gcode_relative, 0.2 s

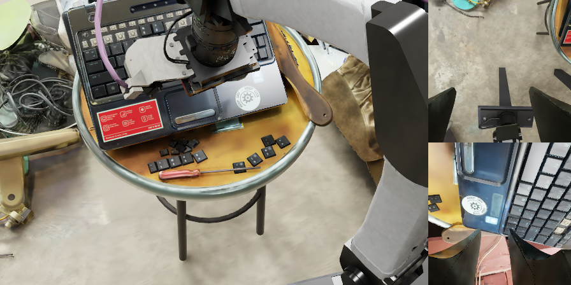R 330 -130 108, 24 2 -97, 95 19 24, 31. L 277 280 317, 47 2 -88, 3 -100 0, 87. Camera -120 4 713, 48 -12 -87, -23 -97 0

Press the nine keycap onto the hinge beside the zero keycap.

T1 G91 G1 X-25.1 Y-3.1 Z-14.8 A-0.5 B2.6 C2.3 S31.4
